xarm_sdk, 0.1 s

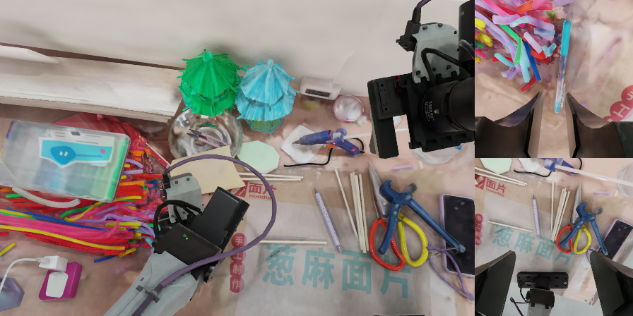R 283 -271 304, 46 2 -89, 1 -100 -2, 87. L 245 85 63, 48 21 -85, 14 -98 -16, 26. Camera 86 17 798, 40 -8 -91, -20 -98 0
right.set_servo_cartesian([282.7, -271.2, 303.6, -179.0, -27.1, 0.3])
right.set_gripper_position(850)
left.set_servo_cartesian([245.0, 84.6, 62.8, -169.3, -29.9, 3.0])
left.set_gripper_position(250)

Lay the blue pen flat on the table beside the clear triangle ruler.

right.set_servo_cartesian([282.5, -271.2, 303.6, -179.0, -27.1, 0.3])
left.set_servo_cartesian([244.3, 83.4, 45.7, -169.8, -30.0, 3.0])
left.set_gripper_position(245)
